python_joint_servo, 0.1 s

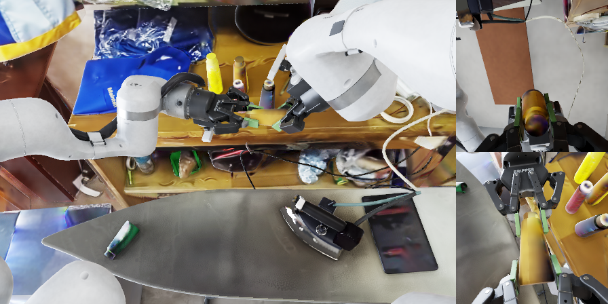R joints -31 7 48 -137 52 151 -102, 510 -53 169, 14 53 -84, 97 -26 0, 46. L joints 56 80 -65 -109 -19 121 -58, 526 3 154, -26 -97 -1, 97 -26 0, 36. Camera -5 -9 845, 53 9 -84, 5 -100 -8
right.servo_j([-0.538, 0.128, 0.840, -2.400, 0.916, 2.627, -1.789])
right.gripper.move(0.046)
left.servo_j([0.984, 1.399, -1.135, -1.901, -0.324, 2.118, -1.010])
left.gripper.move(0.036)

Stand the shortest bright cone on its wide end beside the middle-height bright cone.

right.gripper.move(0.012)
left.gripper.move(0.000)
